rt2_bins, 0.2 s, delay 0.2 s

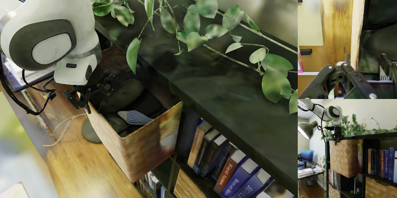R 459 106 283, 1 1 -100, 100 -5 1, 54. Camera 305 -297 778, 43 49 -76, 75 -66 0

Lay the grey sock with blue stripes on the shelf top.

0 138 118 144 128 127 153 45
